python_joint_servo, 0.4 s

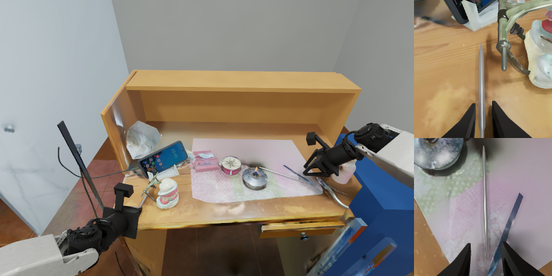R joints -49 -60 53 90 -30 -41 56, 645 -285 63, 23 53 -82, 88 -47 -6, 31. L joints 26 77 -58 -125 81 12 -33, 518 275 13, 79 -19 -58, -24 -97 0, 16. Torso joints -438. Base. Camera 155 61 577, 79 0 -61, 0 -100 0
right.servo_j([-0.847, -1.050, 0.922, 1.569, -0.527, -0.718, 0.971])
right.gripper.move(0.031)
left.servo_j([0.451, 1.349, -1.010, -2.174, 1.415, 0.208, -0.579])
left.gripper.move(0.016)
torso.move(-0.438)
base.move(0.000, 0.000, 0.000)

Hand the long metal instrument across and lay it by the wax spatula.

right.servo_j([-0.857, -0.961, 0.957, 1.503, -0.498, -0.704, 0.957])
right.gripper.move(0.032)
left.servo_j([0.489, 1.391, -0.969, -2.226, 1.498, 0.275, -0.582])
left.gripper.move(0.017)
